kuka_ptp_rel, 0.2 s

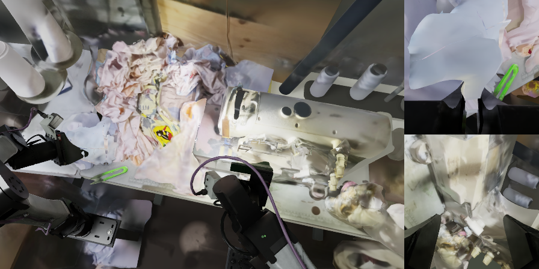R joints 49 47 38 -44 35 -53, 216 -210 163, 75 -1 -66, 66 1 75, 86. L joints 52 89 40 -43 55 54, 216 349 47, 63 -53 -56, -23 -82 52, 10. Camera 7 -95 867, 39 9 -91, 21 -98 0

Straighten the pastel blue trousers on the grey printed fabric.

R: GRIP(86.9)
L: PTP_REL {A1 0.37, A2 -1.03, A3 2.04, A4 -3.75, A5 -0.03, A6 0.64}
L: GRIP(3.9)
